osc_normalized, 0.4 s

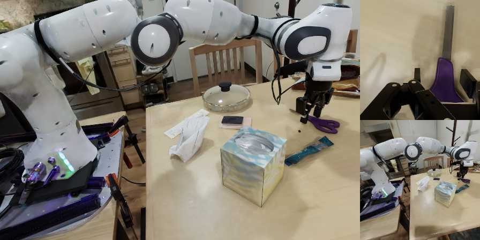R 791 -28 14, -3 1 -100, 96 28 -2, 58. Camera 316 -590 478, 5 85 -53, 97 -17 -17

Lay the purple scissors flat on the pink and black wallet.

[-0.007, 0.001, -0.004, -0.005, -0.001, 0.000, -0.32]
